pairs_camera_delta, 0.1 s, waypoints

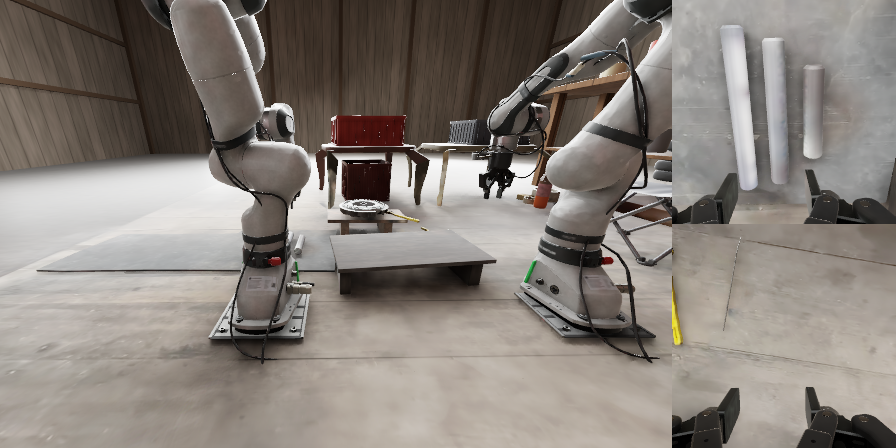R 623 -110 1021, 0 94 33, 98 -6 16, 55. L -195 -66 963, 0 99 15, 100 0 1, 54. Camera 436, 0 -94 -33

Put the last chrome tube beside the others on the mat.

R: position x=+0 y=+0 z=+0 rotation rx=+0.1 ry=+0.1 rz=+0.1 grip=+1 | L: position x=+0 y=+5 z=+1 rotation rx=+0.0 ry=+0.3 rz=-0.6 grip=+1
